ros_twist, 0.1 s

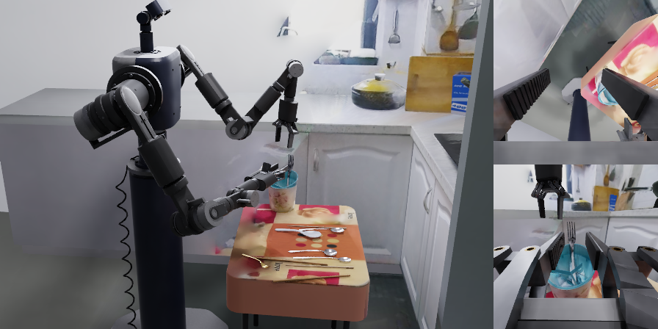R 445 203 193, 45 89 1, 89 -45 -1, 34. L 446 412 221, -9 1 -100, 65 -75 -7, 74. Camera 521 -1772 926, -10 93 -34, 99 11 0

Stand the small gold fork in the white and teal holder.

right_twist: {linear: {x: 0.106, y: -0.210, z: -0.067}, angular: {x: -0.76, y: 0.69, z: -0.86}}
right_gripper: {position: 0.035}
left_twist: {linear: {x: 0.000, y: 0.000, z: 0.000}, angular: {x: 0.00, y: 0.00, z: 0.00}}
left_gripper: {position: 0.074}
